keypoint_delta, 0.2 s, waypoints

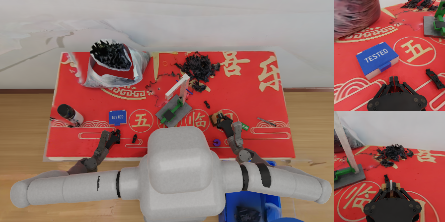R 289 1111 347, -33 17 93, 94 -1 34, 6. L -279 1183 273, 38 45 81, 91 -1 -42, 3. Camera 1200, 0 95 32, 100 0 0

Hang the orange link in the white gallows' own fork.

R500485500505500502494500498 L508491497541493479486496512
